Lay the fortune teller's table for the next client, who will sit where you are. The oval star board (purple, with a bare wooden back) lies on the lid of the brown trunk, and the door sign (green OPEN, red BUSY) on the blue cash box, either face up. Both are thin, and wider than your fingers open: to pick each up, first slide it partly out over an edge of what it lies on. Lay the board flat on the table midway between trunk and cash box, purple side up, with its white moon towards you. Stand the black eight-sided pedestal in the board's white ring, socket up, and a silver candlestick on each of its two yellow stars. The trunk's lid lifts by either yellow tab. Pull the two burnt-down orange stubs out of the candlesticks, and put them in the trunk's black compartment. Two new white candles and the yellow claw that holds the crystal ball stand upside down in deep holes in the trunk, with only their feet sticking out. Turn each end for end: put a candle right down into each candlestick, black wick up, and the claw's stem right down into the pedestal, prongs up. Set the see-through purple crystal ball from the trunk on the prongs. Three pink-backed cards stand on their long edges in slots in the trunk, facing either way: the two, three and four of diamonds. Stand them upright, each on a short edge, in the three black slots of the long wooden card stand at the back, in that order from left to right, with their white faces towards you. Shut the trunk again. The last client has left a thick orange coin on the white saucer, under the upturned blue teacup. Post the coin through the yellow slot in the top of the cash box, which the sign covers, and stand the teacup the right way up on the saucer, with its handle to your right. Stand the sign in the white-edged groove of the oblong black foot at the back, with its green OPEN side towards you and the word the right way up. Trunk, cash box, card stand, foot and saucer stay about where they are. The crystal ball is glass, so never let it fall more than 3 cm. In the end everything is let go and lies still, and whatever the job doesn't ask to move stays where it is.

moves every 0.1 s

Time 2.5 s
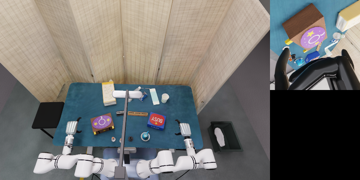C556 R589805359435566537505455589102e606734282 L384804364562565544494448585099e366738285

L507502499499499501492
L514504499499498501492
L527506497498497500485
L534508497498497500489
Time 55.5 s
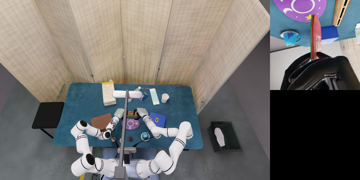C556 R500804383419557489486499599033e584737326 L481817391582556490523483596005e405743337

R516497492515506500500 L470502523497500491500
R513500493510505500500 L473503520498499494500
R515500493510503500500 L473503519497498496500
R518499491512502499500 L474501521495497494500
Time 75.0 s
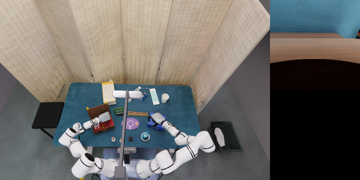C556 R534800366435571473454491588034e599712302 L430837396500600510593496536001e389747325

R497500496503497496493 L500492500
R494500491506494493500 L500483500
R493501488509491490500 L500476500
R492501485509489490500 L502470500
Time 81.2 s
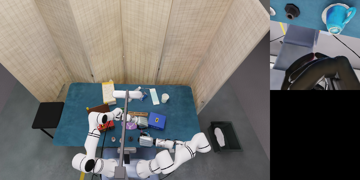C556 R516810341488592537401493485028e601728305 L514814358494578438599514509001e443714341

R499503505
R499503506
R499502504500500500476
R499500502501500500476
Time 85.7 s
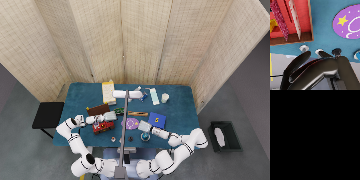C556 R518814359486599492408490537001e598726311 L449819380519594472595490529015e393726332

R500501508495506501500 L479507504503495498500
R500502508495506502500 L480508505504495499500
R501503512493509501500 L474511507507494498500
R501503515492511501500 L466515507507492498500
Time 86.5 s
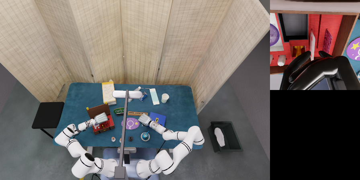C556 R518816372476595478426497567001e594727317 L430830385525596490590481540015e386743324

R501505525492519503500 L500506499
R501504526493519503500 L499503499
R502505527495520502500
R502505528497520501500
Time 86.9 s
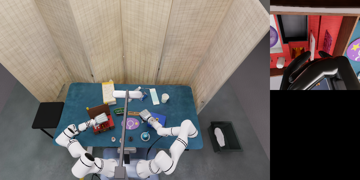C556 R519818382466591478448501585001e584725327 L430831385525596491590481540015e386745324

R502505528498520501500
R502505529499520501500
R502506530501520501500
R501506531502520500500
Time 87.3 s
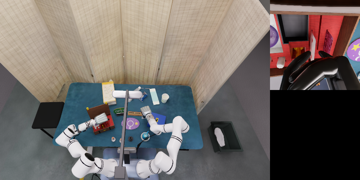C556 R520820394460591488474501597001e573729334 L430831384525596491589481540015e386745323

R501506530503518499500
R499504527504515499500
R499504519503511500500
R499504515502507500500
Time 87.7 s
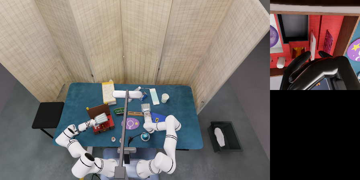C556 R520822404459591500494497600001e564734339 L430831384525596491589481540015e386745323

R500505514502505500500
R499505512501504500500
R498504509501503500500
R498502508
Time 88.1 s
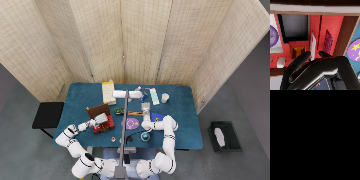C556 R521824408460591504499495600001e560737340 L430831384525596491589481540015e386745323

R498502506501501500500
R499502506
R498503506
R499503507
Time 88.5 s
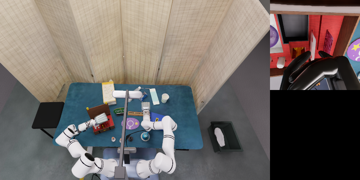C556 R521825410460591505500495600001e559739340 L430831384525596491589481540015e386745323

R498503505
R498501502
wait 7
R500501500
R500502500499501500500
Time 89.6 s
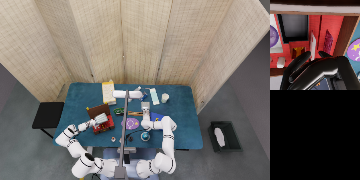C556 R520826411460592505500495600001e558739340 L430831384525596491589481540015e386745323

R500504499
R500505498498501501500
R500505498
R501504499498500500500
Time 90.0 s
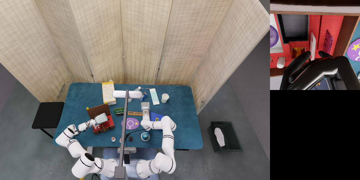C556 R520828411460591503500497600001e558740340 L430831384525596491589481540015e386745323

R500504499
R500503500
R500503500
R500503500
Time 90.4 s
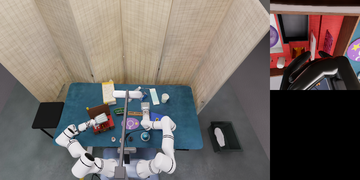C556 R520829411460591502500498600001e558740340 L430831384525596491589481540015e386745323

R501503499
R501503500
R501505500
R501507500
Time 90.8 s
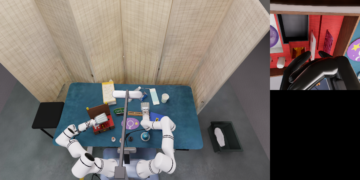C556 R520830411460592502500498600001e557741340 L430831384525596491589481540015e386745323

R501508500
R501509500
R501508500
R501505499
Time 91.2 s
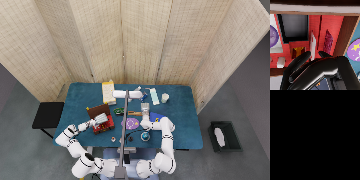C556 R520832411460592502500498600001e557743340 L430831384525596491589481540015e386745323

R501502499
hold
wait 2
R501501499500501500531
R500501499500500500531
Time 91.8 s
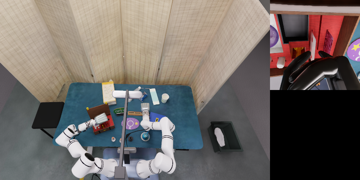C556 R520833411460592502501498600015e557744340 L430831384525596491589481540015e386745323

R500500500500500500520
R500500500500500500505
hold
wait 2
R499495500 L501502501
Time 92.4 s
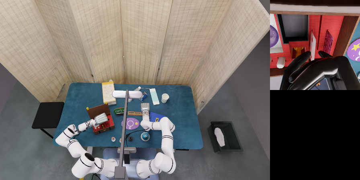C556 R520833411460592502501498600024e557743340 L430831385525596491589481540015e386746323

R498490500 L501505501500501500500
R499485501 L501507500
R498484502 L501508500
R499486502 L501507499500501500500
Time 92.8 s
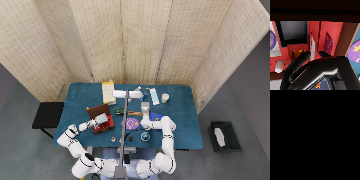C556 R520828411460592502501498600024e557740340 L430833385525596491590480540014e388749323

R498488501 L500506499
R499490500 L500505499
R499494501 L500503500
R499495501 L500503500
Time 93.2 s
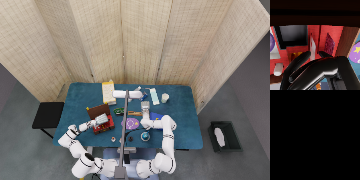C556 R520825411460592502501498600024e558737340 L431835385525596491590480539014e389751323

R499493500 L499504500
R499491501 L500505499
R499493501 L500504499
R499496501 L500502499499501500488
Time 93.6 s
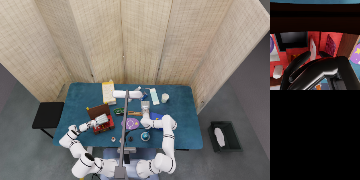C556 R519823411460592502501498600024e558735341 L430836385525596490590480539008e389752323

R499498500 L499501499499501500488
hold
hold
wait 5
R495497496500501503500 L500496500
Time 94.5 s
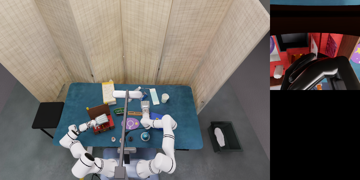C556 R519822411459591502501498600024e558735340 L430836385525596490590480538001e389752323

R491493492500503506500 L500493500
R484488485501504510500 L500485501
R481484481502505513500 L500479501
R486489486501504509500 L500483502
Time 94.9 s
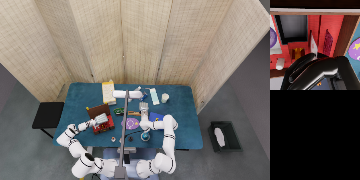C556 R512817405447585505506497600024e560735340 L430831384525596489590481538001e387746324

R487488487502503511500 L501480502
R481485482503503516500 L502473501500498499500
R486489485502501511500 L501476503
R487489487503501511500 L504480503497496497500
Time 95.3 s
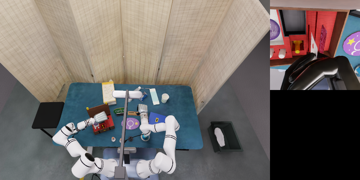C556 R506812398433574510510496599024e564737339 L430823384526596489589480540001e384737324

R482486483503500517500 L508480502494494496500
R479485480504498519500 L513482503492491493500
R482486482504498518500 L516489503490488492500
R483487482504496518500 L518494501489487491500
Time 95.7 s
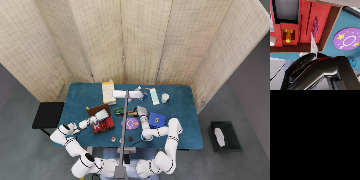C556 R497805391416553511508493599024e570742335 L435818385537591482581478555001e384731325

R484489482504495518500 L518493502489488490500
R485495485503495515500 L518494502489488490500
R484501488502496512500 L519494503489487491500
R489505494502497507500 L521494502489487490500
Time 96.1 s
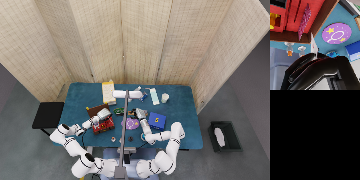C556 R491803386406534507504490599024e575749330 L442816385553582476566478572001e384729325

R493508498501499503500 L522494502490487490500
R497505499 L522495501490487489500
R498503499 L524497500490487488500
L524499500490487489500
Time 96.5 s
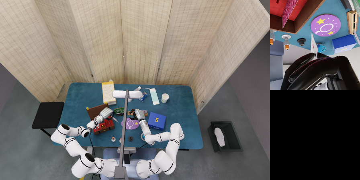C556 R489804386406533507504490599024e574752330 L451815387568570478549480585001e384731325

L526499500490487488500
L529499500491487488500
L531500501492486488500
L535501501492486487500
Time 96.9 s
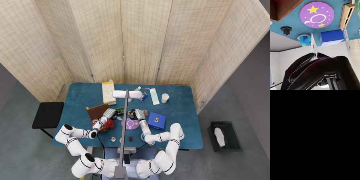C556 R489804386406532507504490599024e574752330 L461816387581557485528485595001e387737327

L535503501493487488500
L525501500496492492500
L521502500497494494500
L519503502498493495500
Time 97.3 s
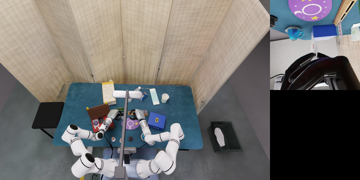C556 R490804386406532507504490599024e574752330 L470817388588547492515488598001e393744329

L520503501498494495500
L516503501499495496500
L512502502499495497500
L508501501499497498500
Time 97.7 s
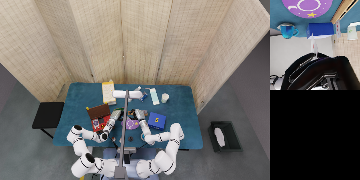C556 R490804386406532507504490599024e574752330 L476819388590543497508490599001e398750331

L507500501500498498500
L506501502
L508501501500498498500
L508501501500497498500
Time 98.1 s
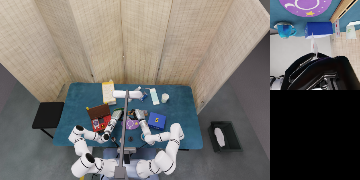C556 R490804386406532507504490599024e574752330 L478819388591541500505489599001e400752331

L508501501499497498500
L506500501
L503499501
hold
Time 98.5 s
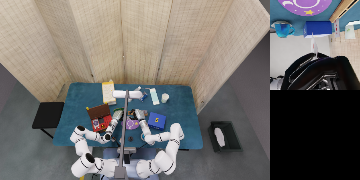C556 R490804386406532507504490599024e574752330 L480820388592540501503490599001e402754331

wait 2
R500502499
R500503498
R498507498501501501500
R497509500
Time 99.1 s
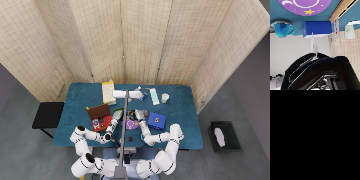C556 R489806385405532508504489599024e573754329 L480820388592540501503490599001e402754331

R498507499
R498504501
R497505501
R496506501
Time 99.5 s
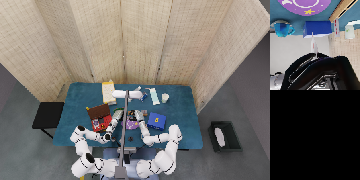C556 R488809385405532508505489599024e572756329 L480820388592540501503490599001e402754331

R496505501
R496504501
R496504501
R497502500501500500472
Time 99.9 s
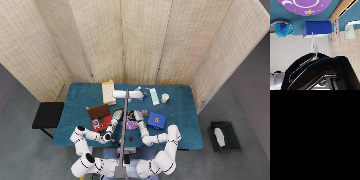C556 R486811386405532508505489599017e570758329 L480820388592540501503490599001e402754331

R499500500501500500472
R500499500500500500494
hold
hold
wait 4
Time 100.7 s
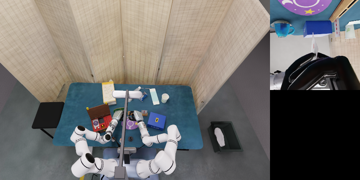C556 R486811386405532508505489599001e570758329 L480820388592540501503490599001e402754331

hold
L499500500500500500526
L499500500500500500526
L500500500500500500518
L501500500500500500506
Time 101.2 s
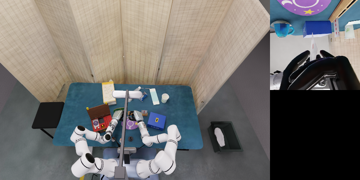C556 R486811386405531508505489599001e570758329 L480819389592540501503490599019e402754331

hold
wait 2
L496497500
L491494501
L484490502502502502494
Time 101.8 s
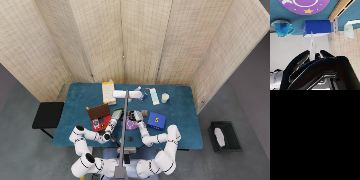C556 R486811386405532508505489599001e570758329 L478818389591540501503489599020e400752331

L481488502503504505494
R501503504499498498500 L482492500504508508500
R501505508498497496500 L485496498506510511500
R503508516497494491500 L486500495507512512500
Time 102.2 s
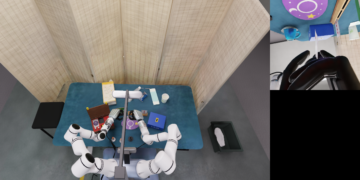C556 R487812388407536504501490600001e570754331 L472815389586551494516484597020e395744331

R503511521496491487500 L488500494507513512500
R504511525496492484500 L487501495507513512500
R502512525495493483500 L486501496507512512500
R500512524496495482500 L486502495508513512500
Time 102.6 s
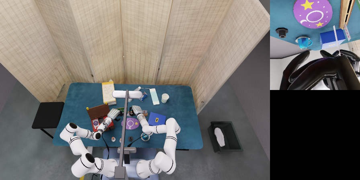C556 R488817398418557493489496599001e564742337 L467815386574566485537479590020e392738330

R501512523496497481500 L486502495508513512500
R500512521496500482500 L485503495508513511500
R500511522497501482500 L484504495508514511500
R499514519497502486500 L482505494508514511500
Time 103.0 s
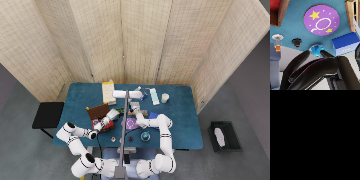C556 R489821408436577490488503599001e549734342 L462816384560578480557476578020e389734329

R497514518498502491500 L481506494508514510500
R499513513498501495500 L480507494509514509496
R499510509 L479508494509515509500
R500507503 L478509493508515508500
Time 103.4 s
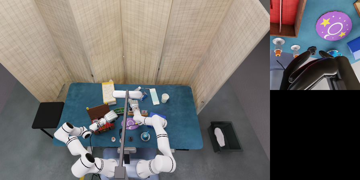C556 R488825414441580490490505599001e541735343 L455818381546586478575476561016e388732328

R500504500 L477510493508516508500
R501502499 L477513492507515506500
L478514492506514504500
R501502499 L484512493504510503500
